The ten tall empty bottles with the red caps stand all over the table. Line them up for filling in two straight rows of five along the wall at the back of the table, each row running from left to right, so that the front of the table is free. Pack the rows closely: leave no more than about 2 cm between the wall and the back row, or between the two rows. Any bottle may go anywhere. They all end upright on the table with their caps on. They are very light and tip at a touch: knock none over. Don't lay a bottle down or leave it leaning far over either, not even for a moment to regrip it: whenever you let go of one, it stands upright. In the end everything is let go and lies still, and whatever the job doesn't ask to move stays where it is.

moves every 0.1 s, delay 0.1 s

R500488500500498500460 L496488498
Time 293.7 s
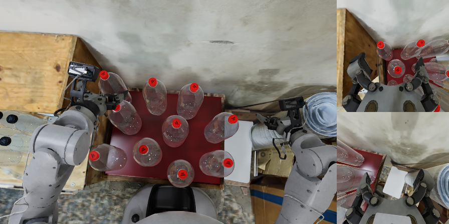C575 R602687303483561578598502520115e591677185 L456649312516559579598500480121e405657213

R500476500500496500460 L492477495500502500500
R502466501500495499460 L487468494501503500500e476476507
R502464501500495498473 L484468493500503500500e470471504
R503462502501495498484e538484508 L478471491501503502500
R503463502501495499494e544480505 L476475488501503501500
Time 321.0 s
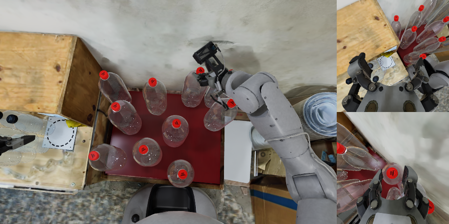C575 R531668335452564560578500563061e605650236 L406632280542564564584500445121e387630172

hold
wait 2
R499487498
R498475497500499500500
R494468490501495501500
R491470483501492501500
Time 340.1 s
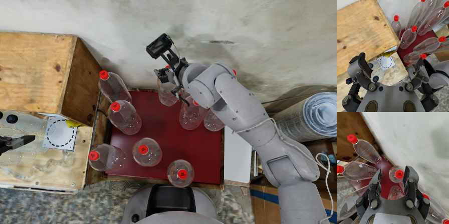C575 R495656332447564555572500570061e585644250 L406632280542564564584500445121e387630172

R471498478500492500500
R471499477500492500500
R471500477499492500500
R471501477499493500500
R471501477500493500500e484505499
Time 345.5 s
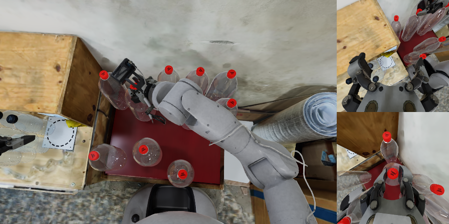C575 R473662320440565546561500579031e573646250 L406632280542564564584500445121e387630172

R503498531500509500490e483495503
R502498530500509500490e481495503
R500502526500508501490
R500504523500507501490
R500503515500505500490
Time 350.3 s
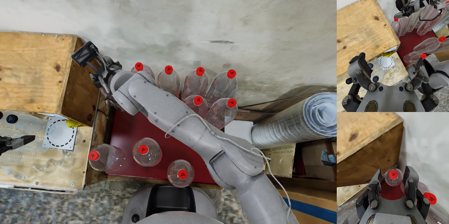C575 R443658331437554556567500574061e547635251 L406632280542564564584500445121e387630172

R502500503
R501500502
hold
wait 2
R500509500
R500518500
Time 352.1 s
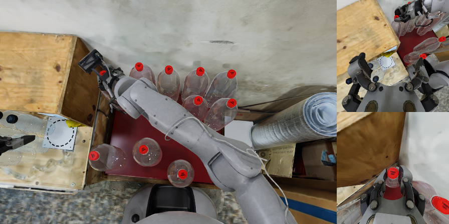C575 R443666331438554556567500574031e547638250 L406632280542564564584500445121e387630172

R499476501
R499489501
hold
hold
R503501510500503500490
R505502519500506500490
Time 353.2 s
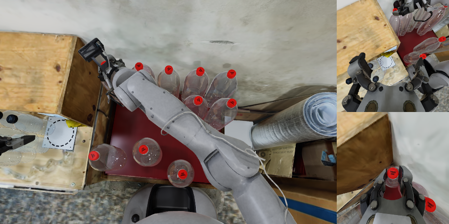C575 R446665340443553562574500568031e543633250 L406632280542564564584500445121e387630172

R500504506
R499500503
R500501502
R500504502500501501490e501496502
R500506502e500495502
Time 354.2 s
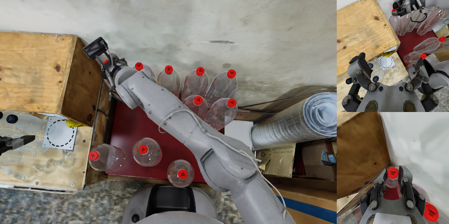C575 R446668343444553564575500566031e541631250 L406632280542564564584500445121e387630172

hold
hold
R500500499500501500532
R500500499500501500532
R499501499500500499524
R501502500500500499506
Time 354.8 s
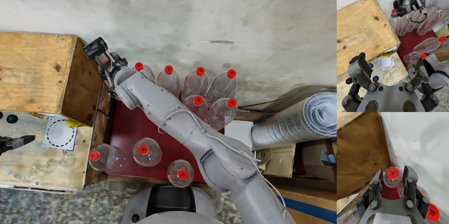C575 R446668343445553564576500565060e541631250 L406632280542564564584500445121e387630172

hold
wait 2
R501487499
R502474497
R505468489500497500500
R508472481499495500500
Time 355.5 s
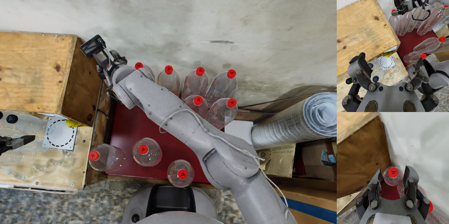C575 R447660339444555562574500567061e547631252 L406632280542564564584500445121e387630172

R513482475499493499500
R515489471499490499500
R516497469499490499500
R517500469499490499500
R516501468499490499500
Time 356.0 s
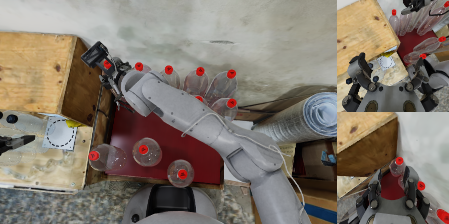C575 R454655323435557551561500579061e562636254 L406632280542564564584500445121e387630172

R516501469499491499500
R516502468499491499500
R516502467499491499500
R516502467499491499500
R515501467499491499500
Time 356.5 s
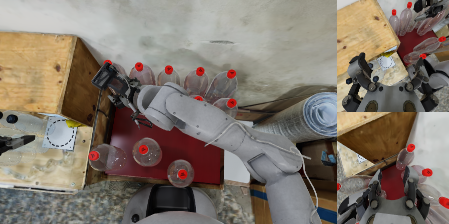C575 R461656306429559538547500588061e576640253 L406632280542564564584500445121e387630172

R515500468499491499500
R516500468500491499500
R516500468500492499500e519510491
R516500468499492499500e518510490
R515499468499491499500
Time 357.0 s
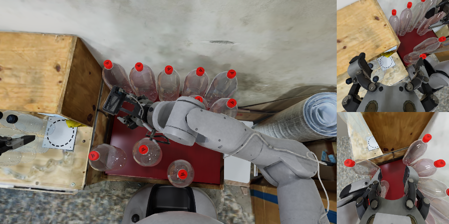C575 R468656291426561527534500594061e586643250 L406632280542564564584500445121e387630172

R515499468499491499500
R515499468500491499500
R515500468500491499500
R510500482500495499500
R509500485500496499500
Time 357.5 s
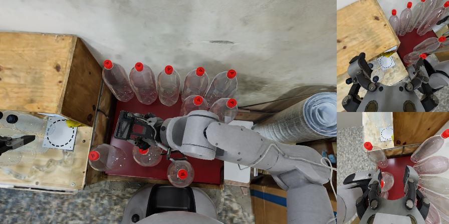C575 R475656276424563515519499598061e594645246 L406632280542564564584500445121e387630172

R509500481500495500500e508506493
R509500481499495500500e507507492
R506500489499497500500
R504501492500497500500
R504503490500497500500
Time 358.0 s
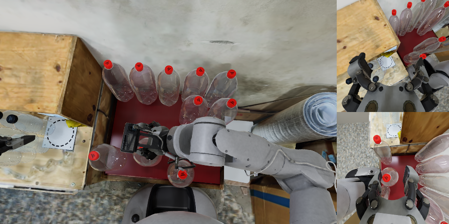C575 R478657268423564509511499599061e597646244 L406632280542564564584500445121e387630172

R505503490500497499500
R504503492
R503502494500498500500
R503503493499498500500
R503503493499498500500
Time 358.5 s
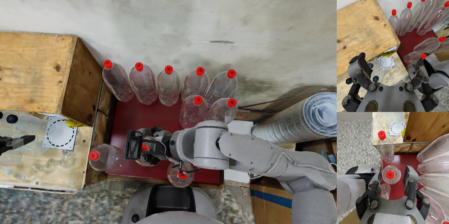C575 R480658265424564506508500600061e599646243 L406632280542564564584500445121e387630172

R502502493
R501501496500498500500
R500500498
hold
hold
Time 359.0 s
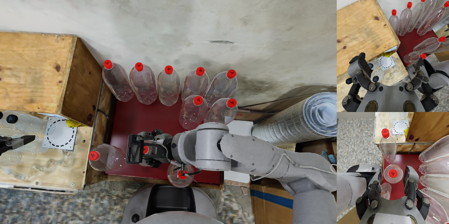C575 R480658263424564504505500600061e600647242 L406632280542564564584500445121e387630172

hold
R501509501
R501519501
R501526500
R501524499
R501518499
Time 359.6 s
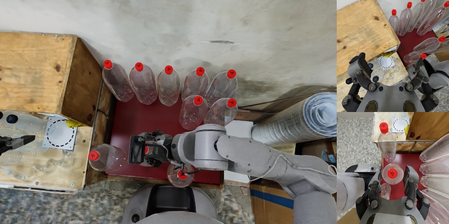C575 R480666263423564504505499600061e601649240 L406632280542564564584500445121e387630172

R500509500499501500460
R500503500500501500460
R500500500500500500468
R500500500500500500487
R500500500500500500487
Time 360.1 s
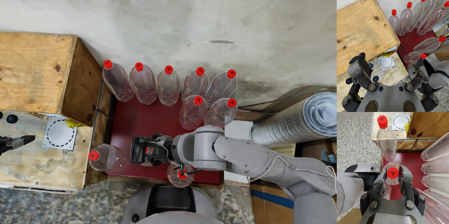C575 R481668263424564504506500600031e601649239 L406632280542564564584500445121e387630172

R500500500500500500487
R500486500
R500472500
R498476501
R498489501e496502501
R499498500e497504499
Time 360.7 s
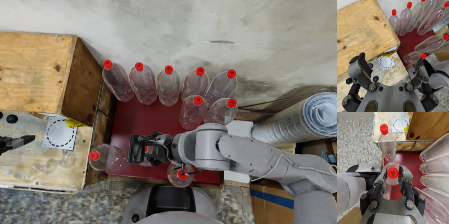C575 R481662263424565504506500600031e600648241 L406632280542564564584500445121e387630172

R498498500
hold
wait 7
R504500510500503500490
R508500520500507500490
R512500530500510500490
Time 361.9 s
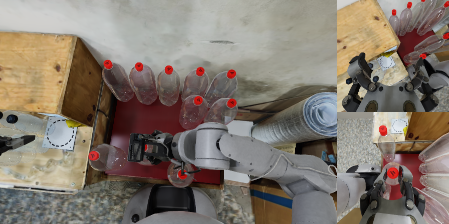C575 R482661266424565508510500600031e600649241 L406632280542564564584500445121e387630172

R513500534500511500490
R513500537500512500490
R512500537500511500490
R512500536500511500490
R513499536500511500490e497503499
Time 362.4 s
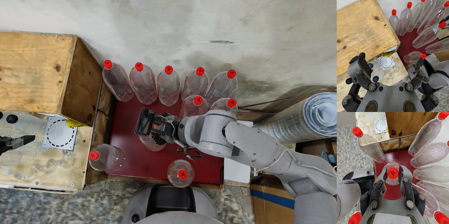C575 R488662286428565524531500595031e601648240 L406632280542564564584500445121e387630172

R514499535501510500490e497504499
R513500533500510500490
R514502530500510500490
R514502527500508501490
R511501519500506501490
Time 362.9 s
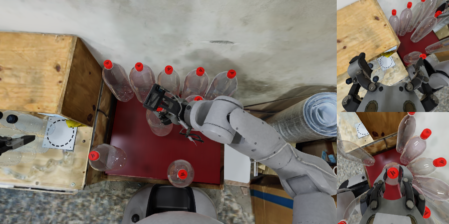C575 R495662301432564535545500589031e601648240 L406632280542564564584500445121e387630172

R511505515500505500490
R509507512500504500490
R509509511500503500490
R507507509500502500490
R506506507500502500490
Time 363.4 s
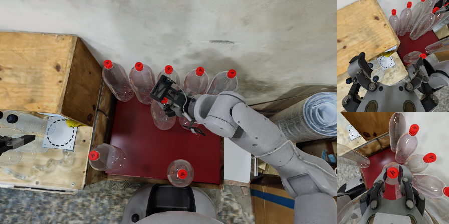C575 R498665306434564538550500587031e602649240 L406632280542564564584500445121e387630172

R504503504
R503504503
R503505503500501500490
R503507503
R503507503500501500490
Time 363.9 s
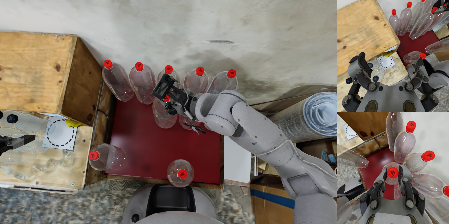C575 R499667308434564540551500586031e602649239 L406632280542564564584500445121e387630172

R502506502
R502504500
R501502500
hold
hold
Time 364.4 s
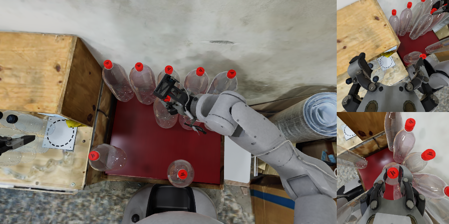C575 R500668308434564540552500586031e602650238 L406632280542564564584500445121e387630172

hold
R500501500500501499532
R500501500500501499532
R500500499500500500524
R499499499500499500506
hold
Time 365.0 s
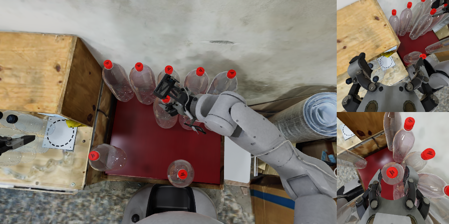C575 R500668308435564540552499585061e602649239 L406632280542564564584500445121e387630172

hold
hold
R500488498
R500476497
R501470490500497501500
R502472481501494501500
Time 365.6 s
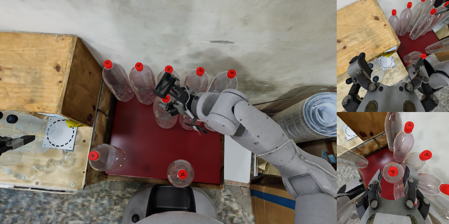C575 R500662306434565538550501587061e604648239 L406632280542564564584500445121e387630172

R506481475501493500500
R508487471501492500500
R508494469500491500500
R509499469500491499500
R509501469500491499500
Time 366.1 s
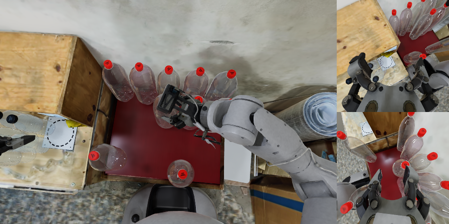C575 R502656291429564528536500593061e609646236 L406632280542564564584500445121e387630172

R508501468500490500500
R508501467500490500500
R509501468500490500500
R508501468500488500500
R508501468500488500500
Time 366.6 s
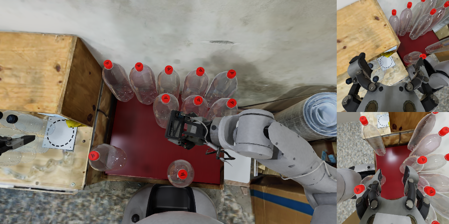C575 R506656272424564510514500599061e617645230 L406632280542564564584500445121e387630172

R508500468500488500500
R508500468500487500500
R508501468500486499500
R508501468500487499500
R505501482500493500500
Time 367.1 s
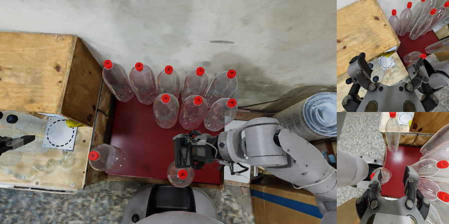C575 R509655257424564493491500600061e621644226 L406632280542564564584500445121e387630172

R505502484500494500500
R505502481500492500500
R504501480500492499500
R503501488500495499500
R502503491500496500500
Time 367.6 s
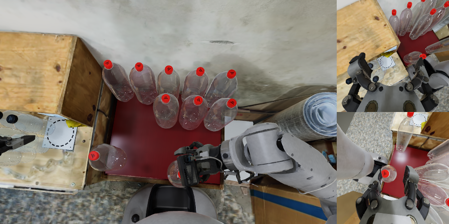C575 R511656249425564484479500598061e623643224 L406632280542564564584500445121e387630172

R503504491500497500500
R502504490499497500500
R502503491
R502503492500498500500e505495498
R502503492500497500500e505494498
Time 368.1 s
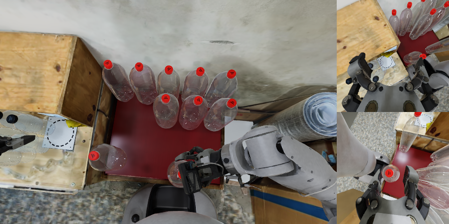C575 R511657245426564480474500597061e624642223 L406632280542564564584500445121e387630172

R502504493
R502503494500498499500
R501502496
hold
hold
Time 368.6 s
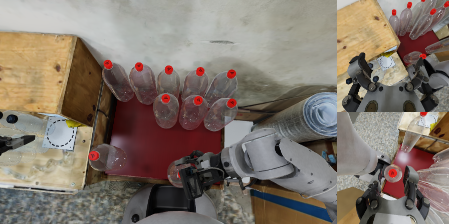C575 R512658243427565479472500596061e625642222 L406632280542564564584500445121e387630172

hold
R500510499
R500519499
R500524498
R501523499
R501517499
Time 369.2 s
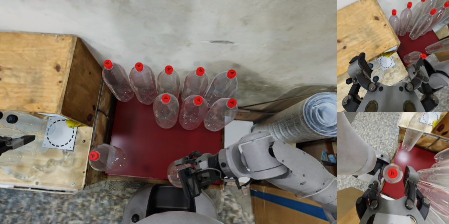C575 R512666243427565479471499596061e625644220 L406632280542564564584500445121e387630172

R500508499499501500460
R500503500499501500460
R500501500500500500468
R500501500500500500487
R500501500500500500487
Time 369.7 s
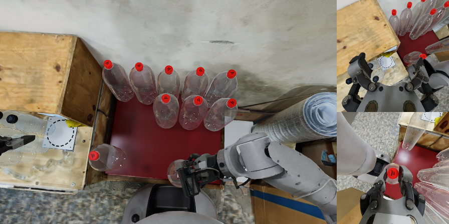C575 R512668242427565479472500596031e625644219 L406632280542564564584500445121e387630172

R501501500500500500487
R501487500
R500473500
R500479502
R500492503
hold
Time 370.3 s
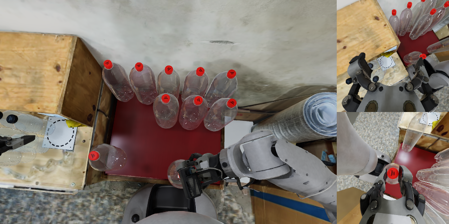C575 R512662242427565478472500596031e625643222 L406632280542564564584500445121e387630172

hold
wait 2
R493500507500502500490
R486500514500505500490
R479500520500508501490
R476500522500509501490
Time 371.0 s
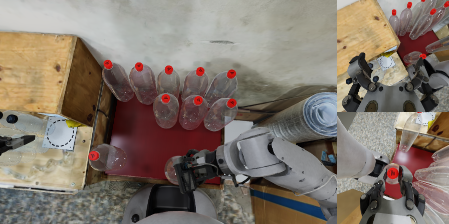C575 R506661249425565486481500598031e620645225 L406632280542564564584500445121e387630172

R474500522500510500490
R474500522500511500490
R474500521500510501490
R474500522500510501490
R474499522500510500490
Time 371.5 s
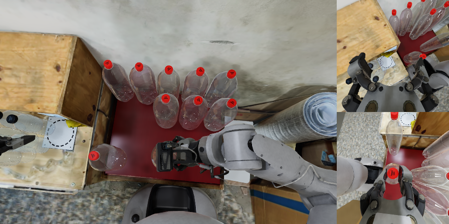C575 R494661262424564502502500600031e610649233 L406632280542564564584500445121e387630172

R474499521500509500490
R474500522500508500490
R474501522500508500490
R474500523500508500490
R474500522500507500490
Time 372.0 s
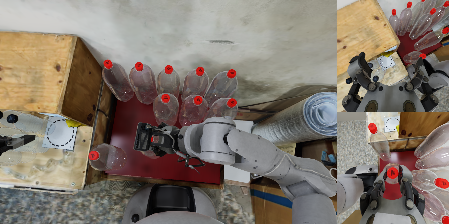C575 R481661274425565514518500598031e597651240 L406632280542564564584500445121e387630172

R475500523500506500490
R476500524500506500490
R477500526501507500490
R477500526501507500490
R480500528500508500490
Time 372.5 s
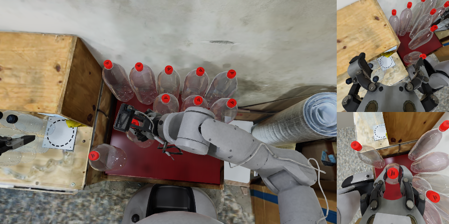C575 R470661287428565524531500595031e585650246 L406632280542564564584500445121e387630172

R483500530500508500490
R489500532500509500490
R493500533500509500490e482499503
R501502531501509500490e488501501
R505504526500508501490
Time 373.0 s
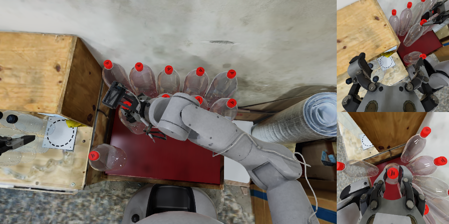C575 R467662303432565535546500589031e577648248 L406632280542564564584500445121e387630172

R505505518500505500490
R506506514500504500490
R506507511500504500490
R506508510500503500490
R506508509500502500490
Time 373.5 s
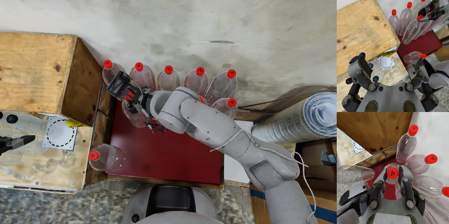C575 R469664308434565539551500586031e576648248 L406632280542564564584500445121e387630172

R506507508501502500490
R504504505
R503506503
R503507503500501500490
R504509504
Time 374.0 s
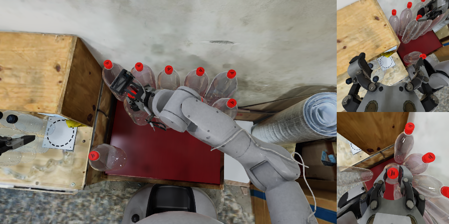C575 R470666311434564540552500585031e577649248 L406632280542564564584500445121e387630172

R503509503
R503507502
R502504501
R502502501
R501502501
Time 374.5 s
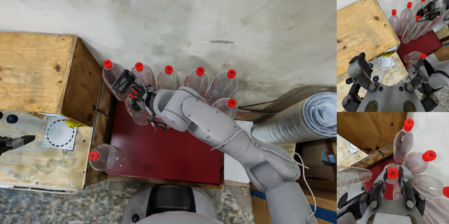C575 R471668311435564540553500585031e577650247 L406632280542564564584500445121e387630172

R501502501
R501502501
R501502501
R501502500
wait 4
R500501500500501500532
R500501500500501500532
R500500500500500500524
